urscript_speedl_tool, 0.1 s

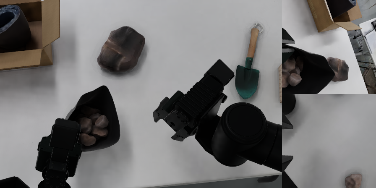R 62 900 223, -20 98 2, 71 16 -68, 47. L -169 878 211, -4 65 76, 96 23 -15, 9. Camera 1031, 0 95 31, 100 0 0

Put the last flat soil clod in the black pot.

speedl(in_tool([0.054, 0.073, 0.026, -0.13, 0.04, -0.31]), a=5) # right
rq_move(139) # right
speedl(in_tool([0.000, 0.000, 0.000, 0.00, 0.00, 0.00]), a=5) # left
rq_move(255) # left
